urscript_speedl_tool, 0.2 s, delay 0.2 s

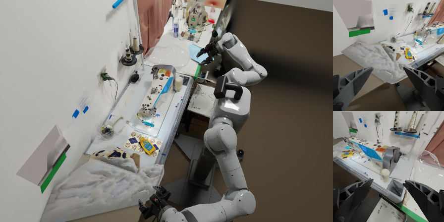R 256 985 1192, -80 58 -13, -17 -2 98, 79. L -86 986 218, -54 58 61, 74 -1 68, 79. Camera 1250, 0 81 59, 100 0 0

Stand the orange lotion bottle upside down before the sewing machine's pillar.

speedl(in_tool([0.000, 0.000, 0.000, 0.00, 0.00, 0.00]), a=5) # right
rq_move(0) # right
speedl(in_tool([0.029, 0.000, 0.069, -0.03, 0.09, 0.02]), a=5) # left
rq_move(0) # left
